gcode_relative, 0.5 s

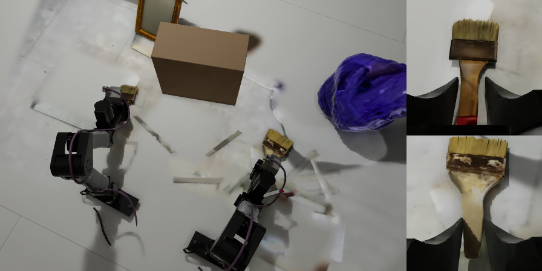R 377 -257 34, 87 0 -49, 0 -100 2, 32. L 340 392 30, 80 32 -51, 36 -93 -2, 40. Camera 66 -144 1178, 26 14 -95, 46 -89 0

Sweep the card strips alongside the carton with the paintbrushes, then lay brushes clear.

T1 G91 G1 X7.8 Y-2.8 Z48.5 A-6.5 B8.3 C7.9 S0.0
T2 G91 G1 X-37.5 Y-33.6 Z32.1 A0.2 B9.3 C-9.0 S0.0
